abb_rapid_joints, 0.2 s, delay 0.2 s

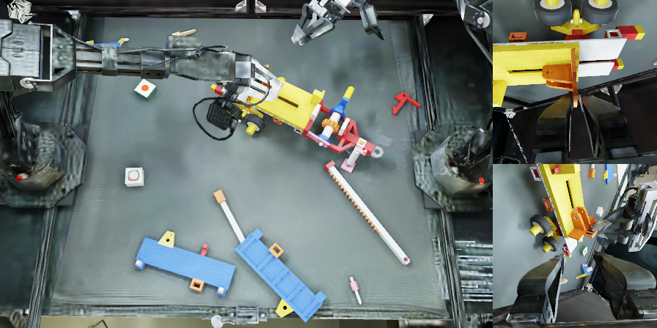R joints -57 17 6 53 83 155, 234 -106 171, -54 59 -60, -42 43 80, 37. L joints 9 17 -1 28 56 114, 163 -19 140, 43 -24 -87, 48 88 0, 5. Camera -362 5 993, 35 0 -93, 1 -100 0
T_ROB_R: MoveAbsJ [-57.4,17.1,6.4,53.3,83.0,154.7], vmax, fine, tool0;
T_ROB_R: g_MoveTo 37.0;
T_ROB_L: MoveAbsJ [8.8,17.0,-0.6,28.3,56.1,114.2], vmax, fine, tool0;
T_ROB_L: g_MoveTo 4.9;

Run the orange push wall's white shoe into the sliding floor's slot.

T_ROB_R: g_MoveTo 37.8;
T_ROB_L: MoveAbsJ [5.9,22.7,-9.6,27.9,60.3,113.1], vmax, fine, tool0;
T_ROB_L: g_MoveTo 0.0;
